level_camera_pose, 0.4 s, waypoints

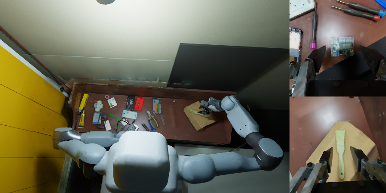R 434 1206 347, -33 94 12, 35 0 94, 38. L -75 1293 188, 19 94 28, 83 -1 -56, 69. Camera 1331, 0 93 36, 100 0 0
R609801337467594512535500594038 L481823297519594528583499444069

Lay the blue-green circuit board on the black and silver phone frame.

R608801337467594512535500594038 L481831297519594529584500446069
